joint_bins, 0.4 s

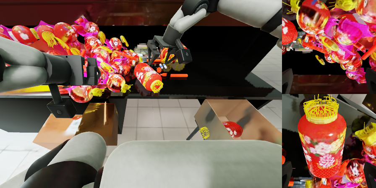R joints -77 42 -48 -98 -13 -69 -73, 451 -15 164, 14 30 -94, -44 87 21, 89. L joints 39 72 120 -142 20 -67 -83, 319 238 196, 80 -2 -61, 3 100 0, 89. Torso joints 240. Base. Camera 63 60 360, 71 1 -71, 0 -100 -1

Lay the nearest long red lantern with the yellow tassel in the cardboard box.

133 107 134 155 118 118 125 252 128 128 128 128 128 128 128 252 128 128 128 128
